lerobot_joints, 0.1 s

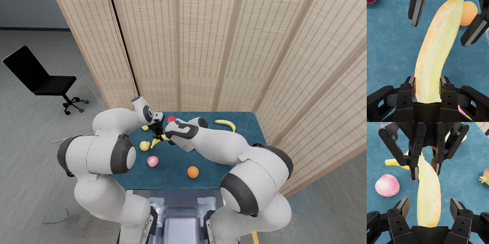R joints 28 -4 9 -143 63 162 -134, 440 80 227, 24 53 -81, 93 -36 5, 61. L joints -6 1 4 -134 -28 122 62, 461 154 195, -16 -40 -90, -99 5 15, 31. Camera -114 -16 1083, 63 3 -78, 6 -100 1
{"right_j1.pos": 28.0, "right_j2.pos": -4.3, "right_j3.pos": 9.4, "right_j4.pos": -143.2, "right_j5.pos": 63.0, "right_j6.pos": 161.8, "right_j7.pos": -134.3, "right_grip.pos": 72, "left_j1.pos": -5.6, "left_j2.pos": 0.8, "left_j3.pos": 3.6, "left_j4.pos": -133.7, "left_j5.pos": -28.2, "left_j6.pos": 122.1, "left_j7.pos": 62.0, "left_grip.pos": 36}

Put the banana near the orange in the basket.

{"right_j1.pos": 28.4, "right_j2.pos": -3.6, "right_j3.pos": 9.7, "right_j4.pos": -142.9, "right_j5.pos": 64.2, "right_j6.pos": 162.7, "right_j7.pos": -135.4, "right_grip.pos": 25, "left_j1.pos": -5.6, "left_j2.pos": 0.8, "left_j3.pos": 3.6, "left_j4.pos": -133.7, "left_j5.pos": -28.2, "left_j6.pos": 122.1, "left_j7.pos": 62.0, "left_grip.pos": 0}
